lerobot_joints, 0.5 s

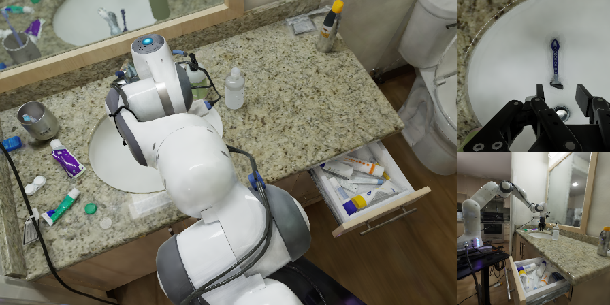R joints -16 39 -13 -83 8 119 -8, 630 -316 67, -6 0 -100, 40 91 -2, 44. Camera 195 -18 979, 26 -33 -91, -78 -62 0
{"j1.pos": -16.5, "j2.pos": 39.3, "j3.pos": -12.7, "j4.pos": -83.4, "j5.pos": 7.7, "j6.pos": 119.1, "j7.pos": -8.0, "grip.pos": 50}

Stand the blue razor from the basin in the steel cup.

{"j1.pos": -18.5, "j2.pos": 56.2, "j3.pos": -9.9, "j4.pos": -68.3, "j5.pos": 9.4, "j6.pos": 120.1, "j7.pos": -11.9, "grip.pos": 50}
